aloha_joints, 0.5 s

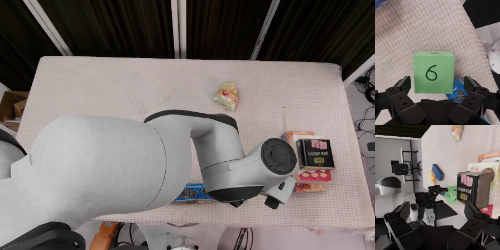R joints -52 22 3 -107 38 74 -102, 404 -461 258, -1 91 -41, 0 -41 -91, 85. L joints -3 23 -49 -133 30 144 -1, 306 -167 89, -1 0 -100, -88 47 0, 85. Camera 181 -4 868, 36 1 -93, 6 -100 1
[-0.054, 0.406, -0.850, -2.314, 0.526, 2.521, -0.025, 1.00, -0.903, 0.379, 0.050, -1.867, 0.656, 1.295, -1.783, 1.00]

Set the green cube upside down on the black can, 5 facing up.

[-0.143, 0.497, -0.750, -2.277, 0.630, 2.560, -0.081, 1.00, -0.903, 0.379, 0.050, -1.867, 0.656, 1.295, -1.783, 1.00]
